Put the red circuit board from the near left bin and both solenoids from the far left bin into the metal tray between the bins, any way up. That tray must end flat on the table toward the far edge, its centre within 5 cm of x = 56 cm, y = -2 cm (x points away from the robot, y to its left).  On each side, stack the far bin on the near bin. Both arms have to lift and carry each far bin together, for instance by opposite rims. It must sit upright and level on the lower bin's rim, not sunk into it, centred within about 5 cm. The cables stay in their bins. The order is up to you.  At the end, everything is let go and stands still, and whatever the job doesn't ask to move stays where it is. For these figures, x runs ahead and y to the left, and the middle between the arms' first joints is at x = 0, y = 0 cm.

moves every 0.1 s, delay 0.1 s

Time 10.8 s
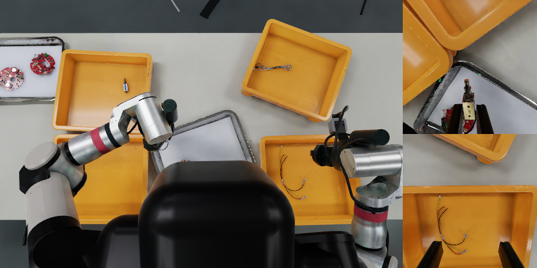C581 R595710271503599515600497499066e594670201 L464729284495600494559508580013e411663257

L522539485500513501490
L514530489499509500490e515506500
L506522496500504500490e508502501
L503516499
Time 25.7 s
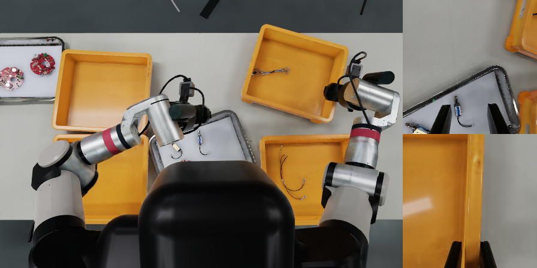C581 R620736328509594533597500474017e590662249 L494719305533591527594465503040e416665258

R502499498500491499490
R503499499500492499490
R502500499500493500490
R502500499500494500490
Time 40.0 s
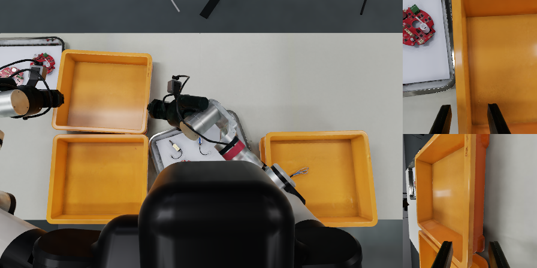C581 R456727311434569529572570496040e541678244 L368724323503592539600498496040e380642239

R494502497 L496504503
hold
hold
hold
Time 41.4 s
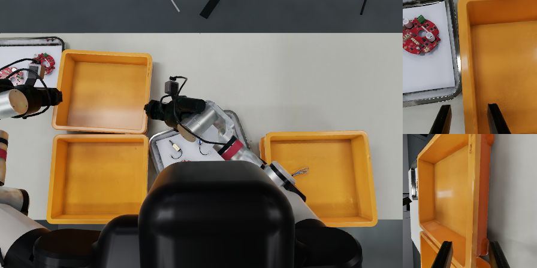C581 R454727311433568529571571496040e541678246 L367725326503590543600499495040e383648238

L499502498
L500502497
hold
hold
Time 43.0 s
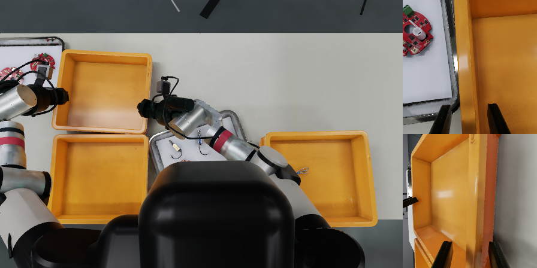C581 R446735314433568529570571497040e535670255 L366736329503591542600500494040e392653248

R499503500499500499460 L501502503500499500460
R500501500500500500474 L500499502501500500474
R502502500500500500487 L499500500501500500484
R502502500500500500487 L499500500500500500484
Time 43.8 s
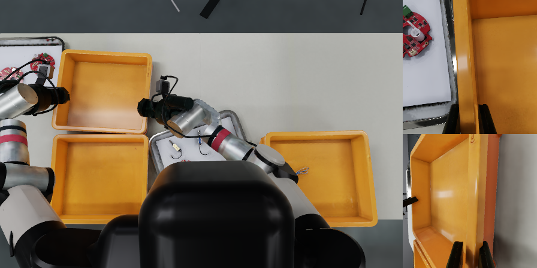C581 R445735315433568529570571497014e533669255 L367737330503590542600499495018e393653250

R501502500
R501502500
R501502499
R502502499
R502502499
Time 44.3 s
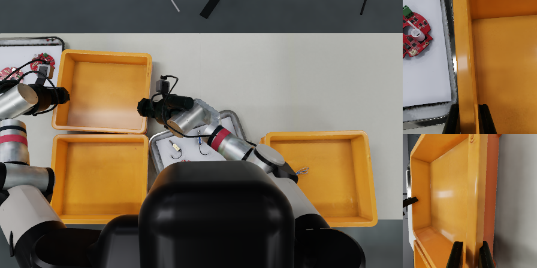C581 R445735315433568529570571497014e533669256 L367737330503590543600499495018e393653250

R501502499
R501501499
R501494501 L500493502501500500490
R501486503 L500485504503500500490
R499475507 L498475507504500500490
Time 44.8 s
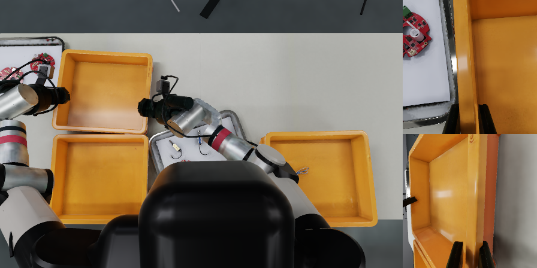C581 R446735315433569529571570496014e534669256 L367736330503590543600499495018e392653249

R498467509 L497469508504499500490
R498457508e517490517 L496459507503499500490
R498450505e519487519 L496452504
R498451494 L496454493
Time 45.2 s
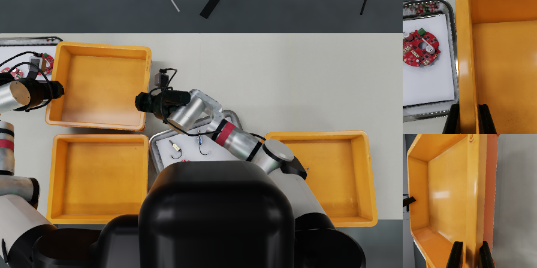C581 R446722316434569528571570495014e539668259 L368723332504589546600498495017e385649242

R498455484 L496459482
R497474467 L495477464
R497489456502498501490 L495492452
R498499448500497501490e515514485 L495503443499499501490
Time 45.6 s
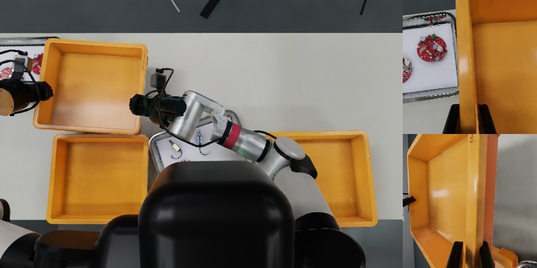C581 R446709307434569529571570496014e546668260 L368709323504588548600498495017e376640230

R498498449499497501490e513511487 L496502445
R498498450497495501490 L496502446500499501490
R497498449496494501490 L495502446
R497498449495494502490 L496501446
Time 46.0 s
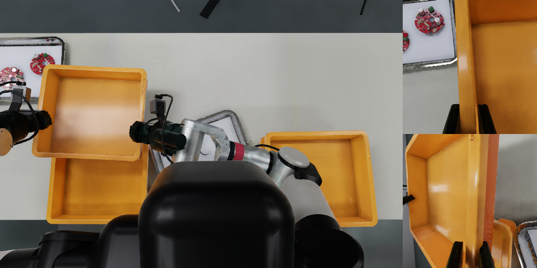C581 R446710287433570524572570497014e551673254 L368711301503588547600498496017e372632210

R497498448495493502490 L496501447500498501490
R498497448495493501490 L496501447
R497497448495494502490 L496501448
R496497448495494502490 L495500448501499500490
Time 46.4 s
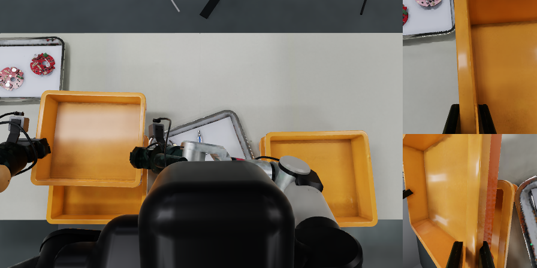C581 R447711266431571512572570498014e554677248 L368711280503588547600498497017e375628191

R497497448495493502490 L496501447
R497496449495493502490 L496500450501498501490
R497497451495494502490 L496500452
R496500464497496502490 L496503465
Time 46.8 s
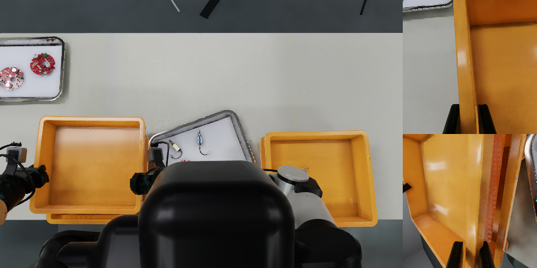C581 R447712246430572501572570499014e555680242 L368712258503588548600498498017e382626174

R496503476 L496507477
R497505487 L497509490
R497506492 L497511494
R497507498e501498504 L497510500
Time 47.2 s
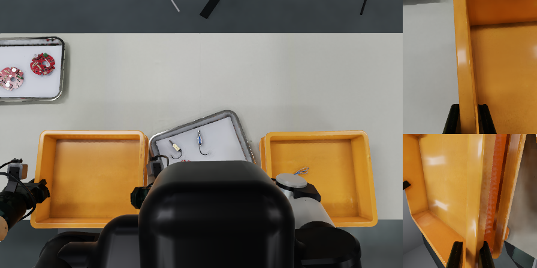C581 R447715237430572498572570499014e555682237 L368716249502588548600498499017e387626167

R497507499e501498506 L497511502
R497502501 L497506503
R498499501 L498502501
R498498501 L498500501
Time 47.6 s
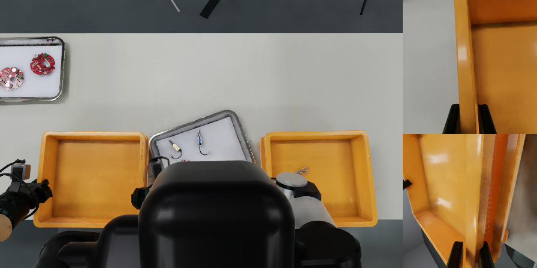C581 R447718237430571498571570499014e556682238 L368719249502588548600498499017e387628168

R498498501
R499498501
R499498501
R499498500
R499498500
R499498500
R499498500500500500527 L499500500500499500524
R499498500500500500527 L499500500500499500524
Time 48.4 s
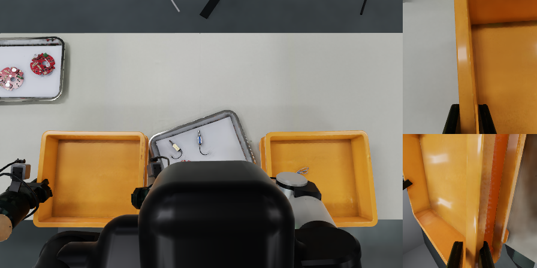C581 R447718237430571498571570500016e556682238 L368719250502588548600499499019e387628168

R499499500500500500521 L500499500500499499519
hold
hold
hold
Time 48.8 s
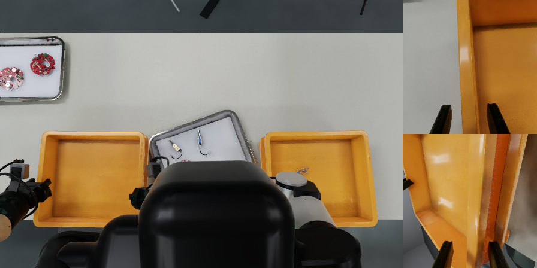C581 R447718237429571498571571500039e556681238 L367719250501587549600499500039e387628168

hold
R512490500 L501490500
R523479500 L501480500
R532484501506491498493 L496469504
R535493501512481496493 L491464508
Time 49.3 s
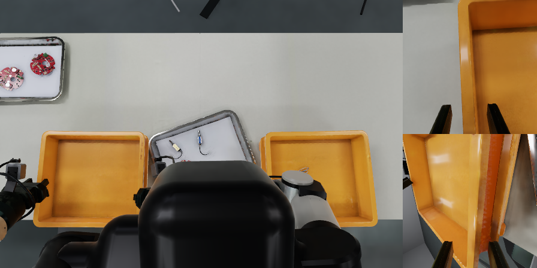C581 R452713237430571497571570502038e561680241 L367713250502588548600498500039e387625167

R536504503516475494495 L487470512
R534510503518472494500 L487479513
R533513504518471494500e518476525 L491490508
R533513504518471494500e515478521 L497497504
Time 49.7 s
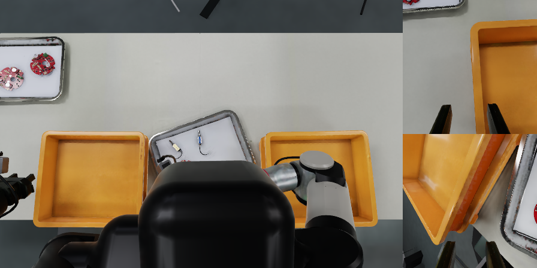C581 R466714237437577490567560544033e570671253 L363703254502588548600498500039e386620169

R533512503517472494500
R533512503517472493500
R532512503518472493500
R533513503518471493500
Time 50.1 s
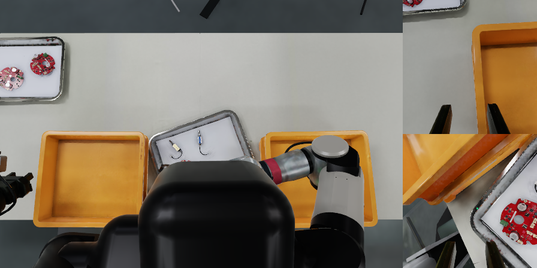C581 R479719239449585487545539581033e575661261 L362703255501588548600498500039e385620169

R534513503518471493500
R534512504518472494500e509487506
R533512503517472494500e509490502
R533513503517472493500
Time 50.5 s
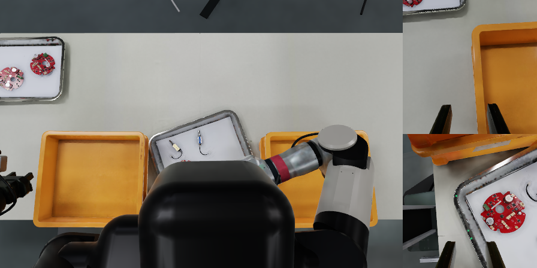C581 R492724240462592492508512599033e577654266 L362703255502588548600498500039e385620169

R531513503518471493500
R531514502517472493500
R526521500510483496500
R521528500504494498500e519511481
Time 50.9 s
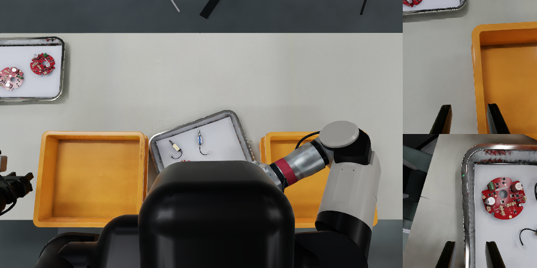C581 R504730242471596502469489595033e579651267 L362703255502588548600498500039e385620169

R513519499e515512482
R505507498
hold
hold
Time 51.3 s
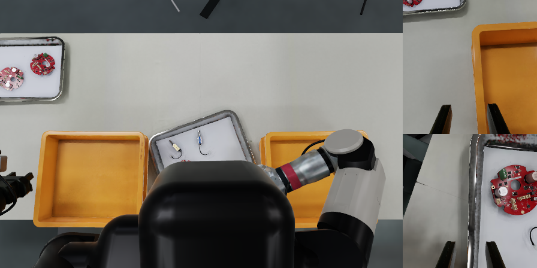C581 R508736242472596503466488593033e583654263 L362703255502588548600498500039e385620169

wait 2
R498507500
R496514501
R495515499
R496513499e500512490
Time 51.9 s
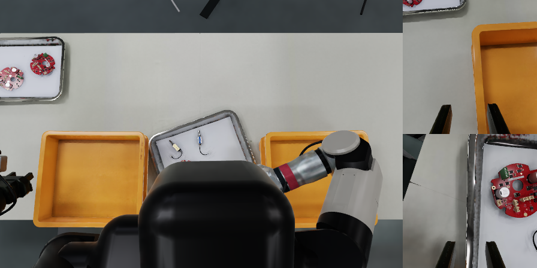C581 R507739242472596503467487593033e582656262 L362703255502588548600498500039e385620169

R496512499e501512489
R496512499
R497507499499500501468
R498502499499500501468
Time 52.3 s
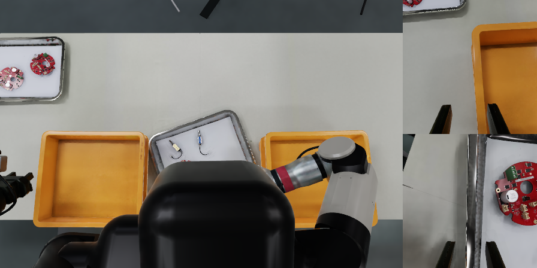C581 R506744242472596503466487593026e581659259 L362703255502588548600498500039e385620169

R500501499500500500482
R501501499500500500486
R501501499500500500486
R501501499500500499486
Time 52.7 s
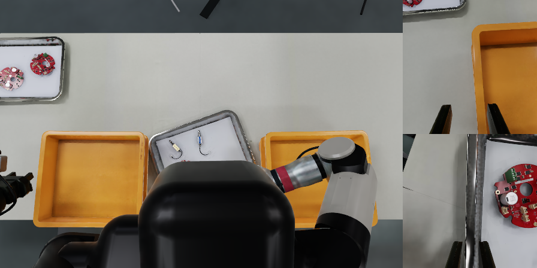C581 R505744242471596503466487593015e581660259 L362703255502588548600498500039e385620169

hold
hold
hold
hold
